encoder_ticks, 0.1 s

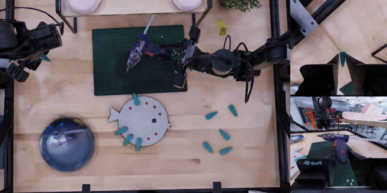R joints -2 115 21 80 17 2, 63 -59 77, 32 92 -22, 95 -33 3, 26. L joints 18 71 35 -56 -7 -127, 65 309 56, 11 6 -99, 80 -59 6, 14. Camera -115 -5 844, 6 0 -100, -2 -100 0
2028,3355,2287,2963,2243,2075,26,2249,2857,2443,1415,1965,600,14

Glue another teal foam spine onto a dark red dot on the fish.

2028,3355,2287,2963,2243,2075,0,2233,2850,2442,1416,1961,621,9
